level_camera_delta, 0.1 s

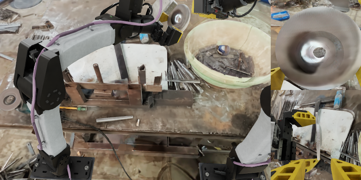R 180 341 526, -58 65 49, 81 49 31, 33. L 114 414 561, 88 33 35, 38 -1 -93, 93. Camera 712, -3 82 58, 100 3 0

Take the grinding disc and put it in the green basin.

R500500500500500500501 L500500500500500500495
